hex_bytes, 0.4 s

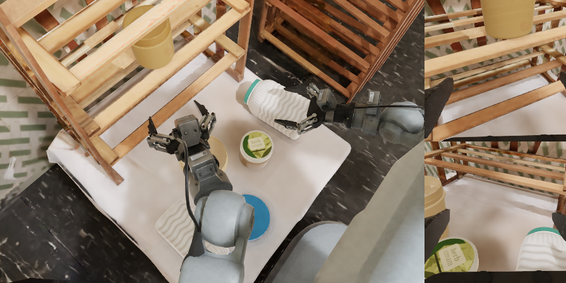R 178 853 493, -91 26 32, 33 -2 95, 100. L -89 708 399, -37 31 87, 92 -1 39, 100. Camera 1057, 0 91 41, 100 0 0

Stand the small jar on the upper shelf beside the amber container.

39351C70568E7CA87600066153E4234737AB93C000
